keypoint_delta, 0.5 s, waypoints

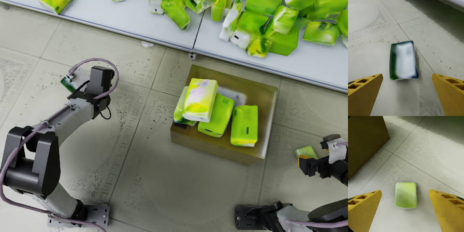R 478 815 140, -20 75 63, 95 0 31, 93. L -327 804 384, -54 64 55, 70 -2 71, 93. Camera 891, 0 95 32, 100 0 0

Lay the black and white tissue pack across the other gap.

R500500500496500499504500502 L495510501492498500492493488
